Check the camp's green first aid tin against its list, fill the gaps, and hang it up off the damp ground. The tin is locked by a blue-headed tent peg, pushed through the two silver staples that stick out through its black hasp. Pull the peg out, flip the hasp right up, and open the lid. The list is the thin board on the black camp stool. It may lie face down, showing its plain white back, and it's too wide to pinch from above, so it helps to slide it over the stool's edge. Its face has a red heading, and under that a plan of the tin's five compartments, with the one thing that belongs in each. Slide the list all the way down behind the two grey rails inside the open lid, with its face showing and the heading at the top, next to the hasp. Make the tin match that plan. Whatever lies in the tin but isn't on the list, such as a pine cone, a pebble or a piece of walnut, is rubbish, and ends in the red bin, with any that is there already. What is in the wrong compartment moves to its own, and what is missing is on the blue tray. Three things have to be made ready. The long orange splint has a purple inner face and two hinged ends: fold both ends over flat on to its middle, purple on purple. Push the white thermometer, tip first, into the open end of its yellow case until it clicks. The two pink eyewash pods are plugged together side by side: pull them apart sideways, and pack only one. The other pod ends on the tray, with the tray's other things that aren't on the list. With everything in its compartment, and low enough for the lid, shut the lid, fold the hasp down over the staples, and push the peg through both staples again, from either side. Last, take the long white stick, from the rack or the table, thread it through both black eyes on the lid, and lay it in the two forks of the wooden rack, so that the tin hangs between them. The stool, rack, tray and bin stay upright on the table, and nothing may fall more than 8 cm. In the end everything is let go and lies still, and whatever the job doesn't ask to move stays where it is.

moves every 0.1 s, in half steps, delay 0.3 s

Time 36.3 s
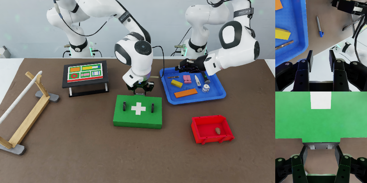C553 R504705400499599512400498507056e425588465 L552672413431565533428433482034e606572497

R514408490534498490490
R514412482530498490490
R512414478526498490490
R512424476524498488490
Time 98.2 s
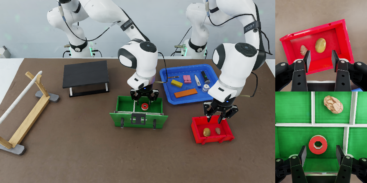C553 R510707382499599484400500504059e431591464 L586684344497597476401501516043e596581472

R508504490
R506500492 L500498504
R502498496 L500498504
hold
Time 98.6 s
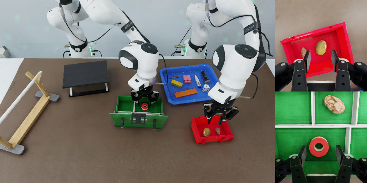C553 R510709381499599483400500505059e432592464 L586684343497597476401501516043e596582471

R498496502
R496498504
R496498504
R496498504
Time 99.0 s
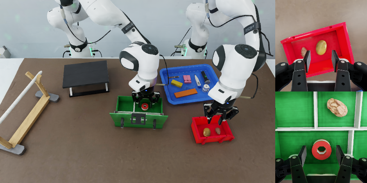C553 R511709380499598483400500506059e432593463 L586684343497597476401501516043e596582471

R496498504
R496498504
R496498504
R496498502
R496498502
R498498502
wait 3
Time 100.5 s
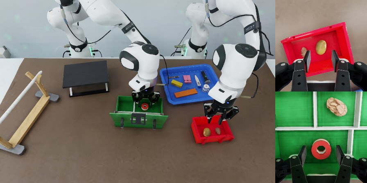C553 R511710380499599483400499506058e432593463 L586683343497597476401501516043e596582471

R498498502500500500464
R498498502500500500464
R498498502500500500464
hold
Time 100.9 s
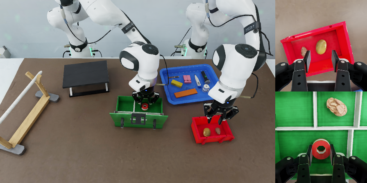C553 R511709380499599483400499506035e432593463 L586684343497597477401501516043e596582471

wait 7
R500490498 L502504514506500502500
R500480498 L506506530514498502500
R500452498 L513512570532494504505
R500428500 L521516602548490505505
R488414492502492500490 L526516634562484507500
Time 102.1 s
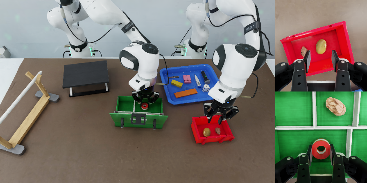C553 R511709381498598483400499506035e432592464 L586684344497597478401501516043e596582472

R478410482504482498490 L530516650570480505500
R447432459506460498490 L530516656576480503500
R419456437508444496490 L530516654578480501500
R399486425508432496490 L530520652578480499500
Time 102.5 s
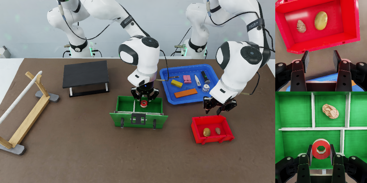C553 R509700379497598481400498505035e430589466 L589688361496600502401496511048e598581473

R391504423508428494490 L530526646580480495500
R419510439506440492490 L528530632574482493500
R449510459504452492490 L524532618570484493500
R486504484502470492490 L517526582554488493500
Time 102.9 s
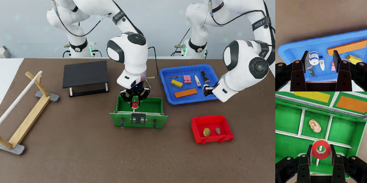C553 R495691369500598481402496479035e423586467 L594690390493591542400493499048e599581472

R512502500502482490490 L511520554540490495500
R524500506504490490490 L504512520524494496500
R522500506504492490490 L500504500514494498500
R518500502504494490490 L498498488506496498500
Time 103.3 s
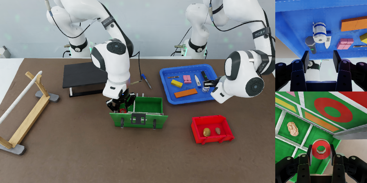C553 R483693362503598483409495459035e418586465 L599693410492572569400498492048e599584467

R514500502504494490490 L496496482504496498500
R510500498502496492490 L498498482
R506502498 L498498484
R504502498 L498502484
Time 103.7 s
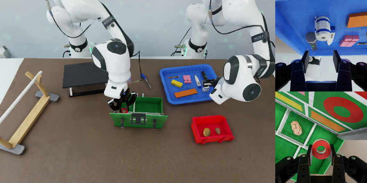C553 R485693363505599484410497457035e418586465 L599694414493568573400499491048e598586464

R504504500 L500504488
R504502500 L500506492
L500504496
hold
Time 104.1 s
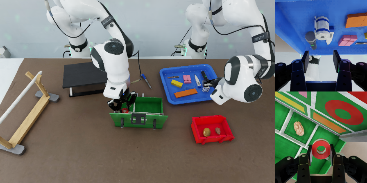C553 R486692362508598484411500455035e418585464 L599694412492567574401500489048e598586463

hold
L500496504
L500496504
L500496504
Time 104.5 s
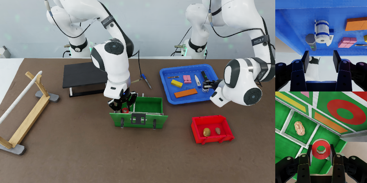C553 R486692363508598484411500455035e418585464 L599695411492566575401500489048e598588461

L498496504
L498496504
L498496504
L498496504
L498496504
L500498504
L500500504
L500502506
L500504506
L500504506
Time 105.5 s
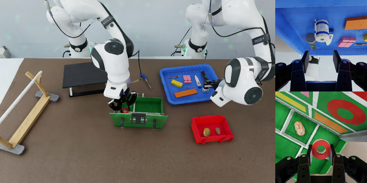C553 R486692363508598484411500455035e418585464 L599694411492567574401500489048e598588462

hold
hold
hold
hold
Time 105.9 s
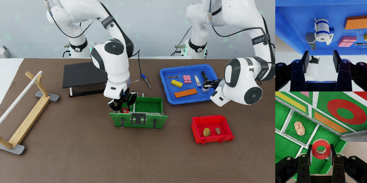C553 R486693363508598485411500455035e418586464 L599694412492566575401500489048e598588462

hold
hold
L500502496
L500502496
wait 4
R500512502 L500510500
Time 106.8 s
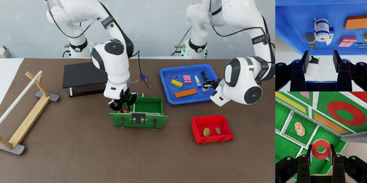C553 R486693362508598484411500455035e418586464 L599694412492567574401500489048e598587462

R500522502 L500520500
R500538502 L500538500
R500548500 L500548500
R498544502 L502548500
R498540502 L502548498
R496532504 L500544496
R494526504 L500540494
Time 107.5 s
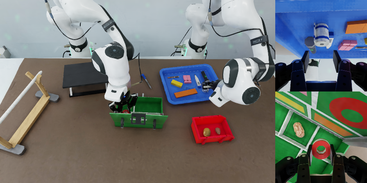C553 R487697362509599485411501455035e418587462 L599698412492568573401500489048e598588462

R494518506 L500530494
R492516506 L502526494
R492518506 L502524494
R492520506 L502524494
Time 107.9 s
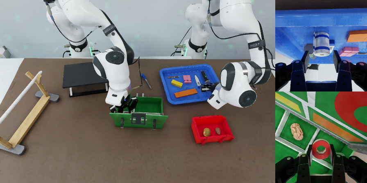C553 R487702362509599486411502455035e419589460 L598703412493567573401501489048e597589460

R492516506 L502520494
R490516504496500504490 L502520496
R490514504496500504490 L502520496
R490510504496500504490 L502518496
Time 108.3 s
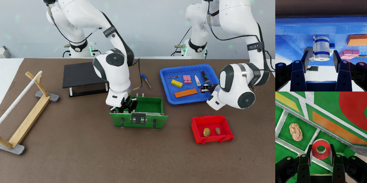C553 R488704362510599486411502455035e420590459 L598705412493567573401501489048e596590459

R490506504496500506490 L502516496
R492504506496500506490 L502514494
R492502504496500506490 L502514494
R492502506 L502512494
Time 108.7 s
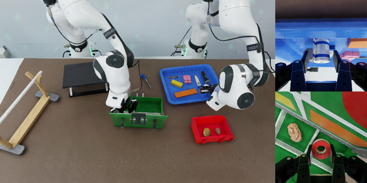C553 R488706362510599486411503455035e420590458 L598706412493567574401502489048e596590459

R492500504 L502508494
R494498504 L500504492
R494496502 L500498492
R496494502 L498496492
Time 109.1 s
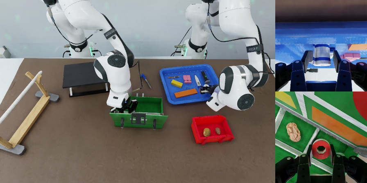C553 R487707362508599485411500455035e420591458 L599707412492567574401500488048e596591458

R498492502 L498494496
R498492504 L500496500
R498494504 L500496502
R498496504 L500496504
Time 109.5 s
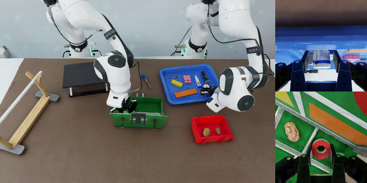C553 R487707362507599485411500455035e420590458 L599708411492567574401500489048e596592457

R498498504 L500496504
L502498504
hold
hold
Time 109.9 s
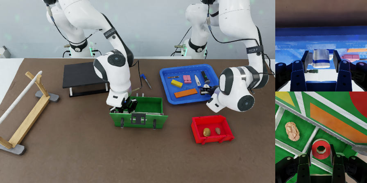C553 R487707362507599484411500455035e420590459 L598708411492567574401500489048e596592457

hold
hold
R500500498500500500514 L502500500500500500460
R500500498500500500511 L500500500500500500460
R500500498500500500511 L500500500500500500460
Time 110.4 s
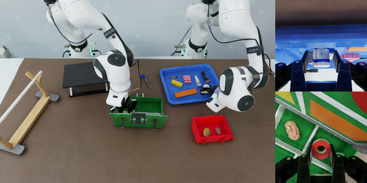C553 R486707363507599484411499455035e420590459 L598707411492567574401500489048e596592457

R500500500500500500505 L500500500500500500471
L500500500500500500471
L500500500500500500471
hold
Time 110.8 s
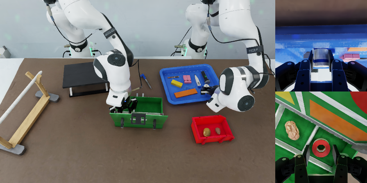C553 R486707363507599484411499455046e420590459 L599707411492566574401500489028e596592457

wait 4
R500492500
R500484502
R498462506
R496450510
R494450512
R496452516
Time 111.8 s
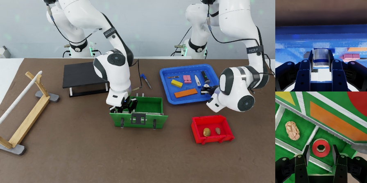C553 R486706362507598484411499455046e420589460 L599707411492566574401500489028e596592457

R498460518
R500470520
R502476520506500496500
R504480520506500496500
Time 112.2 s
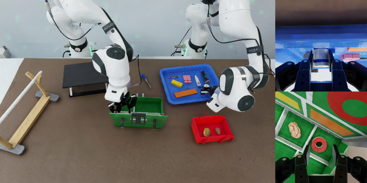C553 R485698362506598482410498455046e419587463 L599707411492566574401500489028e596592457

R506484520506500496500
R506484520506498496500
R506484520508498496500
R506484520508500494500
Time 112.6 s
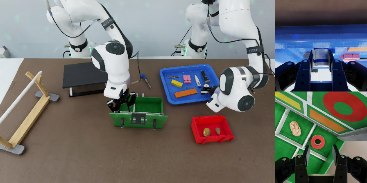C553 R485694362505598481410497456046e418585465 L599707411492566574401500489028e596592457

R506488518508500494500
R508492516508498494500
R508496516508498496500
R508498516508498496500
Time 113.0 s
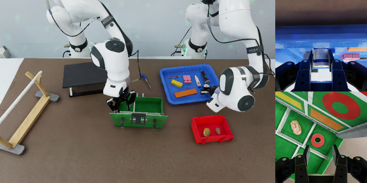C553 R484692363505598481410496456046e418584466 L599707411492566574401500489028e596592457

R508498516506498494500
R508498514506498494500
R506498512506496496500
R500498508
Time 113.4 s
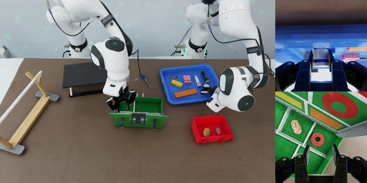C553 R484691363505598482410497456046e418584466 L599707411492566574401500489028e596592457

hold
hold
hold
hold
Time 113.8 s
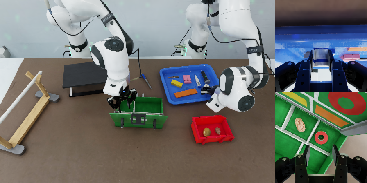C553 R485691365507599484410499455046e417584467 L599707411492566574401500489028e596592457

hold
hold
R494492504 L500490500
R484482506 L500480500
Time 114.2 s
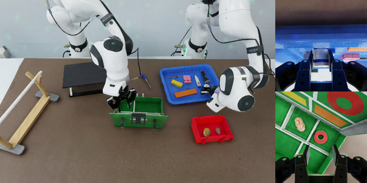C553 R485691365508599485411500455046e417584467 L599707411492566574401500489028e596592457

R464454516502500498500 L492456494494500498490
R444428523 L482436488488500496490
R420398533502500496500 L454418471472498488490
R403378543502500496500 L431404459458496477490
R395370549504500494500 L399408441438492467490
R393368553 L381420428424492461490
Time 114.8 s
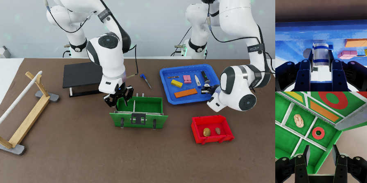C553 R481685366509599487411502455046e415581471 L597703409492568573401499489028e596590459

R403382547502500496500 L369446426418490461490
R411396541502500496500 L363466428416490463490
R434424529 L365486426414488467490
R450448517 L367496422412486469490
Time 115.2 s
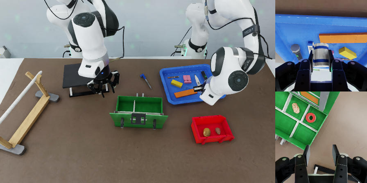C553 R466666373512599490411506454046e409574485 L582691397500586551402509484028e594583470

R470474506 L367502420412486475490
R484492498 L365500418412486479490
R492500494 L363506416412488483490
R492502492 L359514410410490487490
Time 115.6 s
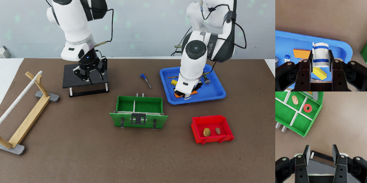C553 R457653378513599491412507454046e406572495 L560688383516598511405518473028e591579479

R494500492 L363528414416492491490
R494498490 L367536418424494495490
R494498492 L395530431440496497490
R498498492 L419518439454498499490
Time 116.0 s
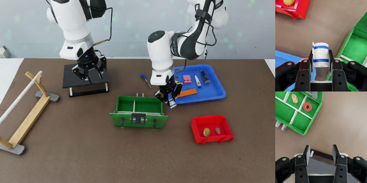C553 R456653379513599491412507454046e405571496 L540689369528591469410514460028e584581480

R502498494 L449504455470500504490
R506498496 L470492470482502506490
R506498496 L484486482488502506490
R506498496 L488484490492502506490
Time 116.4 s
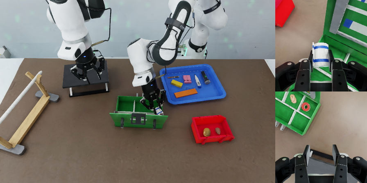C553 R455653378513599491411508454046e405571496 L526695361533577446411506454028e573587476

R504498496 L488486494492502506490
R502500496 L486490498494504506490
L488492500494504504490
L494494504
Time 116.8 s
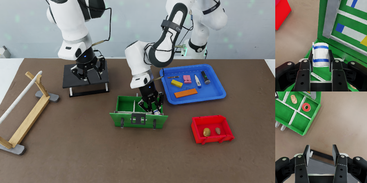C553 R455653378513599490412508454046e405571496 L525695358533575443411504454028e571589475

L500496506
L502498508
L504500508
L504500508
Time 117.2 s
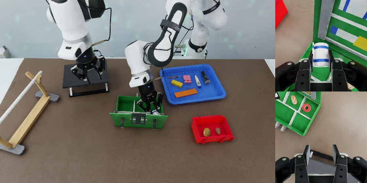C553 R455653378514599490412508454046e405571496 L523694357531574440411501455028e571589475

L504500508
L504498508
L502498506
hold
hold
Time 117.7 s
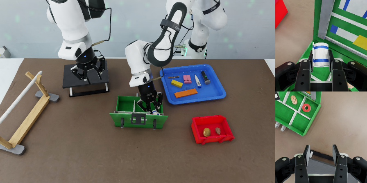C553 R455653378514599490412508454046e405571496 L523694358531574440411501455028e571588475

hold
hold
hold
L498512498
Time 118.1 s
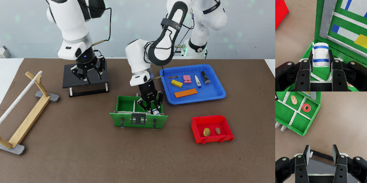C553 R455653378514599490412508454046e405571496 L523694359531574440411501455028e572588475

L498524498
L498542498
L496552498502498500490
L496550494
L494548490
L494544488
L494538486
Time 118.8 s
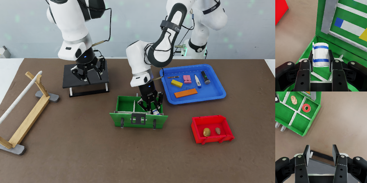C553 R455653377514599490412508454046e405571496 L524697360530574441411501455028e571588475

L494528484
L494526484
L494524482
L494526482
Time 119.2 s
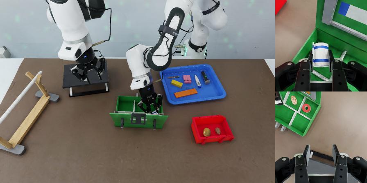C553 R455653377514599490412508454046e405571496 L523703361531575441411501455028e569590474

L496522482
L496522480
L496522480
L496518480
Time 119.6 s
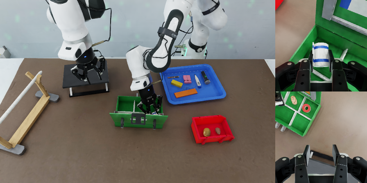C553 R455653377514599490411508454046e405571496 L523705361531575441411501455028e568591473

L496516480
L496512478
L496510478
L496508480
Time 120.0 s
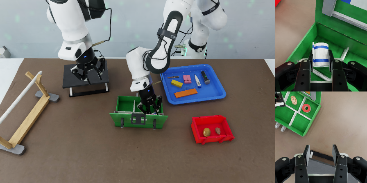C553 R455653377514599490411508454046e405571496 L523706361531575442411501455028e568592473

L494506482
L494504488
L496502494
hold
